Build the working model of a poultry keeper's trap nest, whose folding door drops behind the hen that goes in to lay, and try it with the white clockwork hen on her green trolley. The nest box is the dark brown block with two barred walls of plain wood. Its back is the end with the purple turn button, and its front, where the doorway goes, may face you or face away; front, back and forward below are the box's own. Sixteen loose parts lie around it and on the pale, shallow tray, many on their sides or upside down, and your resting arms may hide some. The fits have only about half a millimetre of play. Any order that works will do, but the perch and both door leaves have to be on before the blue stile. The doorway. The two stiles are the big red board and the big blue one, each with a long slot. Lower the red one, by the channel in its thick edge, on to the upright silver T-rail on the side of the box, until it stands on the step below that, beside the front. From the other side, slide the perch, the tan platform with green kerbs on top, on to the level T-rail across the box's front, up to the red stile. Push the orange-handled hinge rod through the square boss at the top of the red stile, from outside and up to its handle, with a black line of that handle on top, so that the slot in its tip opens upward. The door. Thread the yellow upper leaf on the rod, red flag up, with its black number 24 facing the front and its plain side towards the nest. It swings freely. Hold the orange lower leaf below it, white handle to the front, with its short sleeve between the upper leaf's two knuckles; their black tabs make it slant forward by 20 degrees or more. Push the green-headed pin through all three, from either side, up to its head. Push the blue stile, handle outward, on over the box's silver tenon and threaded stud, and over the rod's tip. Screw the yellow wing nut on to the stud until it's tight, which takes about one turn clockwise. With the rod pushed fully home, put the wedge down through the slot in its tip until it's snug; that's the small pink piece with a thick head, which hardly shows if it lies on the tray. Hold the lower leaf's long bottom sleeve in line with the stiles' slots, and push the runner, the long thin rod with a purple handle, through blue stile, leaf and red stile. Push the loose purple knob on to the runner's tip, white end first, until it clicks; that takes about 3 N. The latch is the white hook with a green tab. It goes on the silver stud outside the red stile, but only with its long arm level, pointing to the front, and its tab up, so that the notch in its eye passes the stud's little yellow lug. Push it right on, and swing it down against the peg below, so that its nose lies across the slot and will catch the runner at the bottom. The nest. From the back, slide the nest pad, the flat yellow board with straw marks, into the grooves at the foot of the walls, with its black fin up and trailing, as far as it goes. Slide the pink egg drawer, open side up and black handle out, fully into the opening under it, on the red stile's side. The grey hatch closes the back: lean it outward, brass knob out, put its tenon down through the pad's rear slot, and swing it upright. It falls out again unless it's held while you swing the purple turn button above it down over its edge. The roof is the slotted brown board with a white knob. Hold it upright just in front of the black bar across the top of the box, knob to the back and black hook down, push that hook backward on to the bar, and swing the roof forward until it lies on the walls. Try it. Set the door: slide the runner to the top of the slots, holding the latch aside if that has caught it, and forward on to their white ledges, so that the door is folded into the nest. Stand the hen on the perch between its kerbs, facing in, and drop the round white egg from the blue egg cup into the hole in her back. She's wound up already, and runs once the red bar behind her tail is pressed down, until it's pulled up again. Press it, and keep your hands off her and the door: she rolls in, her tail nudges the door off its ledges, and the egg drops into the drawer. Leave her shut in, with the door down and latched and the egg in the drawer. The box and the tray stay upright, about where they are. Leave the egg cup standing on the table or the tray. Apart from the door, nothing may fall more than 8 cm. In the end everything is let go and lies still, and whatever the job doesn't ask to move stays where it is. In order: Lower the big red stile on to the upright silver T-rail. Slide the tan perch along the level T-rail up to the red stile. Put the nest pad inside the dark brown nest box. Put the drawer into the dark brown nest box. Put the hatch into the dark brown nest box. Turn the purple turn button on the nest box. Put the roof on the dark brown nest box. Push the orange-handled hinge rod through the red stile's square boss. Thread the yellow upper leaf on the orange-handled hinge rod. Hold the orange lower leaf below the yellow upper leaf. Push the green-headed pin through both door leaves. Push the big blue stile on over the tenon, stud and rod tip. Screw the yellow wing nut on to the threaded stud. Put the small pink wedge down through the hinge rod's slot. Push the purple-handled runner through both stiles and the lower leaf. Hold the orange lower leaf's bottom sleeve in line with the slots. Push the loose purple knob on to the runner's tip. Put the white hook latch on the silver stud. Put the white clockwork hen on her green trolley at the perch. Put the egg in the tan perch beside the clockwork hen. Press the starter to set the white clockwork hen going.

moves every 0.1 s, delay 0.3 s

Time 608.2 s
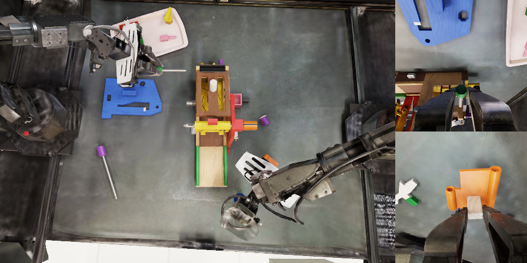C576 R542700274516595527421496561014 L475689340555583502499503400015

R494465475503480503490 L512471475498505486490
R496462474503478504490 L522472473497505482490
R497459472503477504490 L527472474497504480490
R499458472504478503490 L528472477497501479490
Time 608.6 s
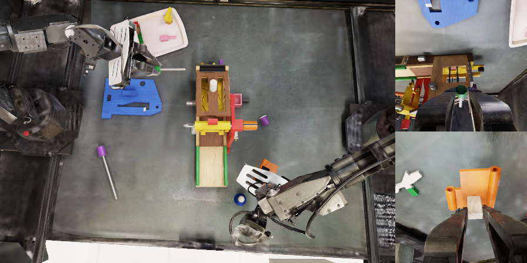C576 R541693268509594533410494543014 L477676332567574500495505400015

R500457472504478503490 L527471481498498479490
R503457472504478504490 L522475488498494482490
R505456472504478504490 L516479494498490485490
R504467480502486503490 L509490498498492491490
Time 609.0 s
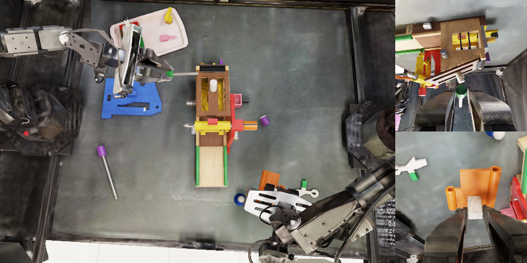C576 R542682260499592539402491518014 L487664324584554497491509401015

R505466481502486503490 L502500501498491497490
R506463480503484503490 L499507504498488500490
R506467482503486503490 L498507502499491501490
R507468482503485503490 L494515499500492504490
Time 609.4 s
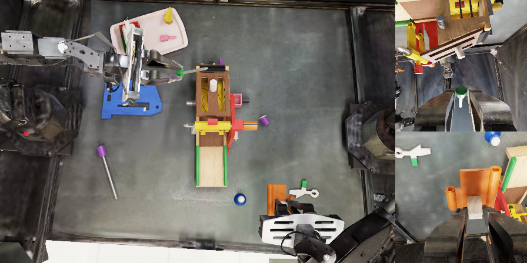C576 R544672253489590543401490497014 L491658323591541505501510401015

R503477490502490502490 L492516500499494506490
R503473488503488502490 L487525498499492511490
R497481493505487500490 L481531495497492515490
R492488496507487499490 L477536491495494518490
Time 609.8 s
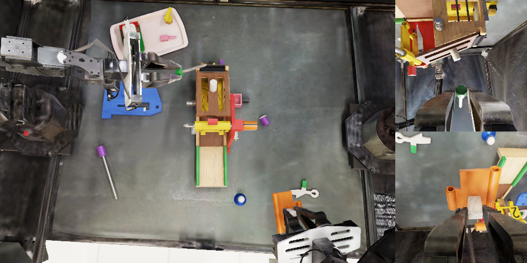C576 R546664248481587545403489480014 L489660323589542515510513401015

R489496500507489498490 L479534490495496516490
R493498500504493499490 L486524494496497510490
R493499501503494499490 L489520493497499509490
R492500502504495498490 L488519493498500509490
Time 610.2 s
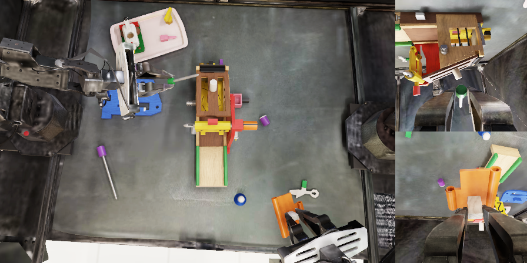C576 R544661247476584549406494466014 L483669321580557519514513402015

R492502503504495498490 L489518492498501508490
R492501503503496498490 L490516493499501507490
R493499502502497499490 L492514494499501506490
R493499502502497499490 L493513494499501506490
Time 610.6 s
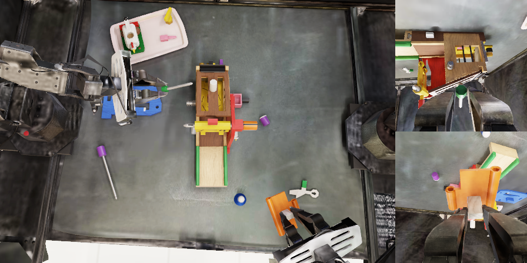C576 R542662248476582552409498460014 L480674318574564518514511402015

R494499501502497499490 L493512495499500505490
R494498501502497500490 L493512496499500505490
R494498501 L494511495499501505490
R495498500501498500490 L495511497500501504490
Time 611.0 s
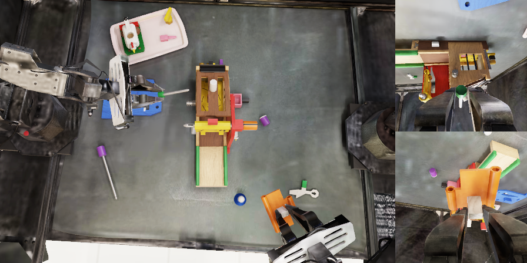C576 R541664249476581554410502457014 L477676317571568516512511401015

R497498500 L497508498500500503490
R497497499 L498507499
R497496499 L498507499
R498496499 L499506500
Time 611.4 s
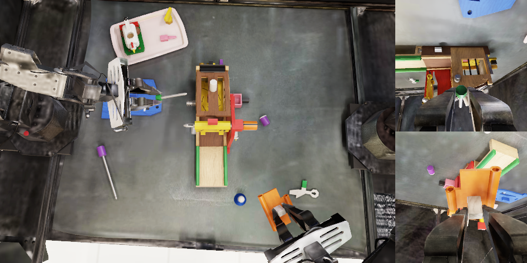C576 R540664250475580555411503455014 L476678315569570516511511401015

R498495499 L499506499
R498496499 L499506500
R498495499 L499506500
R498496499 L499506500
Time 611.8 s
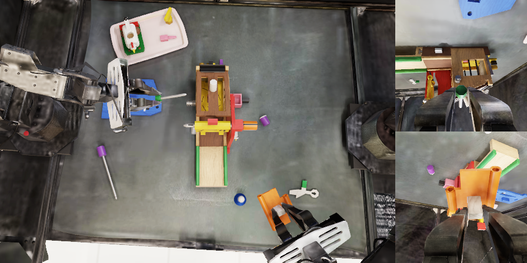C576 R539664250475580555411503455014 L476678315569571516512511401015

R498496499 L499506499
R498496499 L499505500
R498496499 L499506500
R498496499 L499506500
R498496499 L499506500
R498496499 L499506500
R499497499 L499506500
R499497499 L499506500
R499497499 L499505500
R499497499 L500503500
R499497499 L500502500
R499497499
R499497499
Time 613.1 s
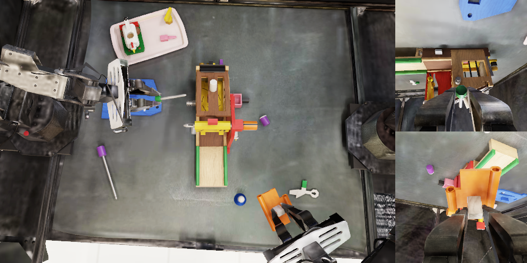C576 R539664250475580555411503455014 L476679315568571516511511401015

R499497499
R499497499
R499497499
R499497499
R493502504503496498490 L495511490498502506490
R486507508507492495490 L490521479496505512490
R485509510508492494490 L490521477496505512490
R485509511508492494490 L498521473495505511490
R484510511509491493490 L506520470495505510490
R485509510509491494490 L510518471495505508490
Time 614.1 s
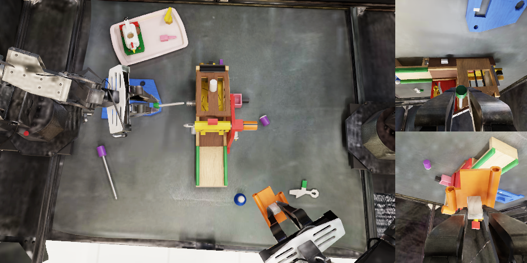C576 R536666252475577558415511449014 L473686310560579511507508401015

R484510512510491492490 L514513475496504506490
R482512514511489490490 L517510479497503505490
R480513516512488489490 L519504485498503502490
R480514517512488489490 L520498491
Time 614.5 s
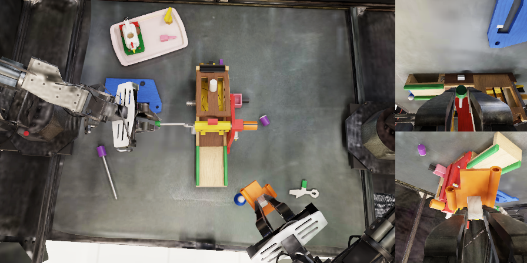C576 R531670255474573564423524441014 L475694302551586503501503400015

R481514517512488488490 L514495495
R482514517513488487490 L509494498
R483514519513489487490 L506494499
R483514518512489487490 L506494499
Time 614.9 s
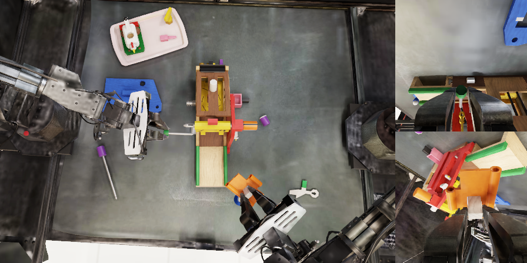C576 R524676261474566570437543436014 L480696298548588501499501400015

R483514518512489486490 L505493499
R484514519512489486490 L505493500
R485514519512490486490 L505493499
R486514519512490485490 L505493500
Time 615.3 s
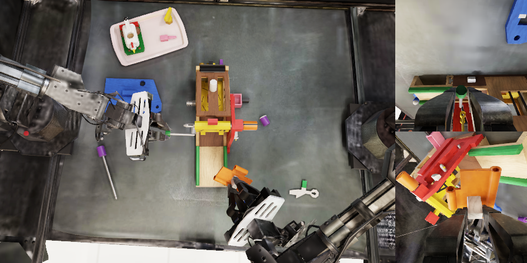C576 R518682267474559576455562436014 L480697298548588501499501400015

R487514518512490484490 L504494500
R487513518512490484490 L505493500
R488513518511490485490 L504493499
R489511516510492488490 L504494500
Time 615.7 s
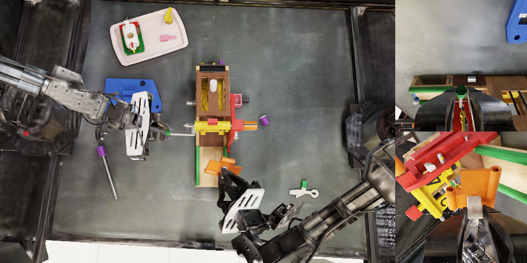C576 R513688273475553581476578442014 L480697298548588500498501400015

R493507512508494491490 L504494500
R497506511506496493490 L504494500
R498504510504497495490 L505493500
R499505510504498495490 L505493500
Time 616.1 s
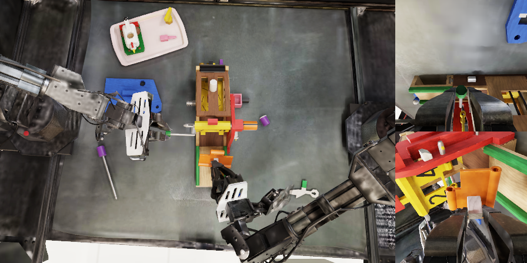C576 R508692278474547584493586450014 L480697298548588500498501400015

R500503509503498496490 L503495500
R501502508502499497490 L503495500
R502503508 L503495500
R503502509 L503496500
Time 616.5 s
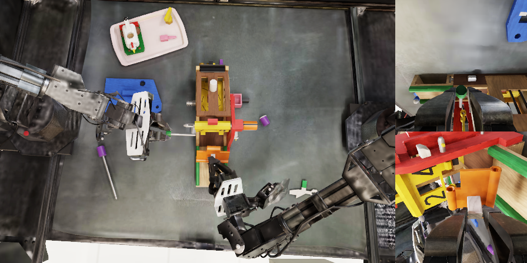C576 R507694281474546585497588452014 L480696298548588500498501400015

R502502509 L503496500
R502499506 L503495500
R501497503 L503495500
R502497502 L503495500
